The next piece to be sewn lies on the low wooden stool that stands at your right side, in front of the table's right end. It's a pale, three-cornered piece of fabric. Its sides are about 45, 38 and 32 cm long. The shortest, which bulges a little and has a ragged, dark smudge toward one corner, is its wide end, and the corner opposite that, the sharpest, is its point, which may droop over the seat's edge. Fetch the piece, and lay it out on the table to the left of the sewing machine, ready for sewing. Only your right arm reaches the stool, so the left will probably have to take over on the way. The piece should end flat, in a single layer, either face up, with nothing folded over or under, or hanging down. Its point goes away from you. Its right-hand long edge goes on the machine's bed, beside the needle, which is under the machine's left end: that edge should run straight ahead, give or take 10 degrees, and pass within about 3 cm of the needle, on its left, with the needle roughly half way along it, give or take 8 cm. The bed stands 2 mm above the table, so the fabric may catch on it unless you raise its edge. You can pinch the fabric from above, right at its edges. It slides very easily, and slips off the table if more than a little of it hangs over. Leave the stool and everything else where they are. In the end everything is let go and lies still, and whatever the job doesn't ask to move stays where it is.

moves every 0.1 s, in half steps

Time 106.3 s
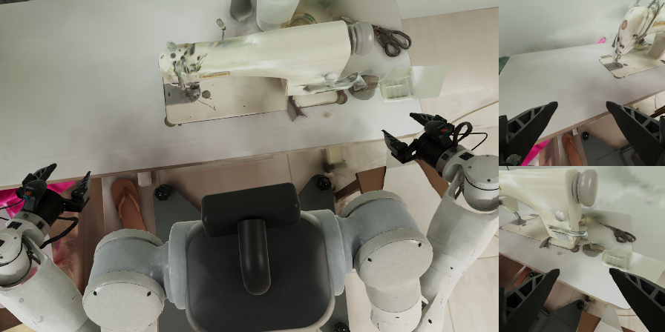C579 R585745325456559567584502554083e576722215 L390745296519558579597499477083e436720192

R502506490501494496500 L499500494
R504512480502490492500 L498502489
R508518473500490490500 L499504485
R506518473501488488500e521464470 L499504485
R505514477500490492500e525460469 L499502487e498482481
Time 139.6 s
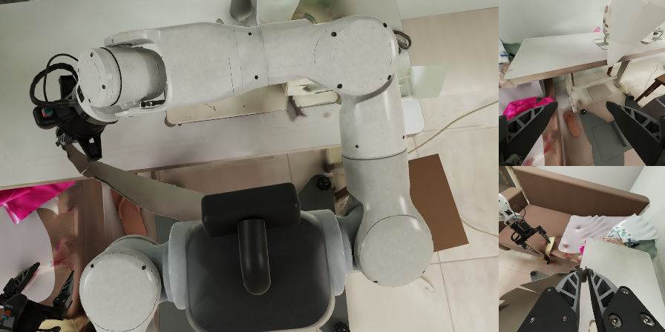C579 R410684298433573485463486592009e530636315 L382753238519558579597499477082e443689170

R479490520507508504493
R479488520507508506493
R483488515505506505493e493480486
R482490517505506505493e491480486
R482492525507506504493
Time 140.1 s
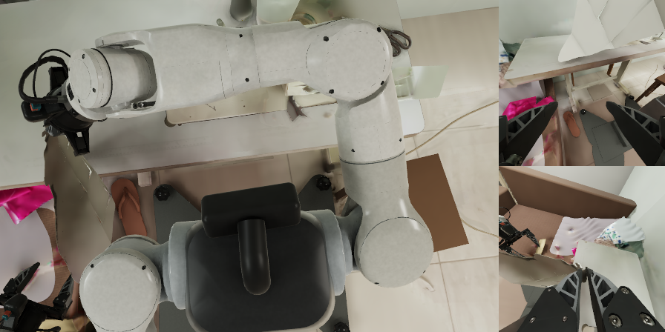C579 R405682302430571493470480593009e528633313 L382753238519558579597499477082e443689170

R482492527505506505493
R480492526505508505493
R480494524505508505493
R481494520505506505493
R483494523505508505493
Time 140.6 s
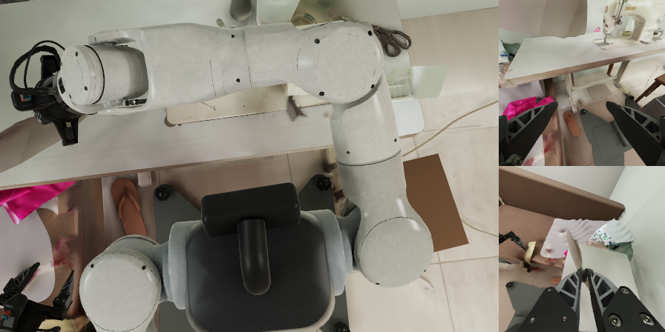C579 R400680309426568501477474594009e525634312 L382753238519558579597499477082e443689170

R483494521505506505493
R486496519503506505493
R486498526503506505493
R486500526503506505493
R488498528503508505493
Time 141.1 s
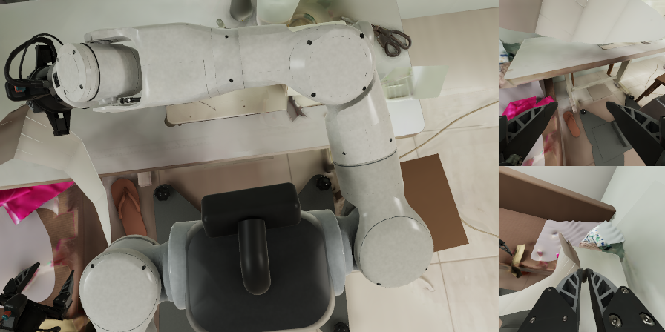C579 R396680314424564507483470594008e523635312 L382753238519558579597499477082e443689170

R486498528503506505493
R486498528505506505493
R488500528505508503493
R489498522503506503493
R489498524503504505493
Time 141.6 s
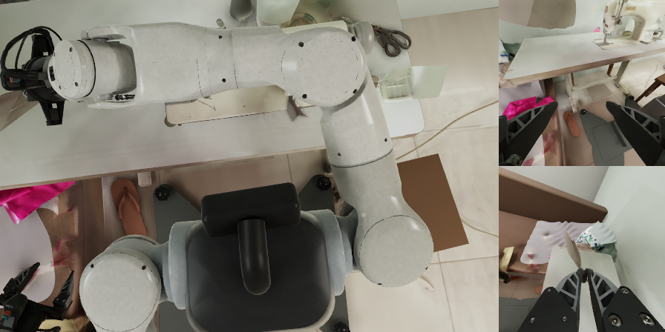C579 R393679321422561513489465593009e521637312 L382753238519558579597499477082e443689170

R488500528503506505493
R490502528501506504493
R488498528503506505493
R489498530503506505493
R488500526503506505493e491520504
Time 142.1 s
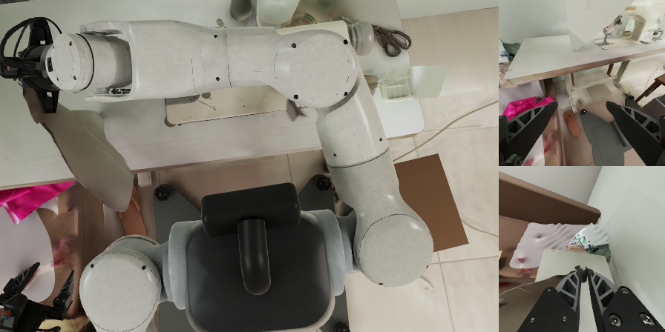C579 R390679328420557519495462593009e519639312 L382753238519558579597499477082e443689170

R489500530503506505493e490522506
R489500522501504504493
R489498524501504504493
R490500527502506502493
R492502529502506502493
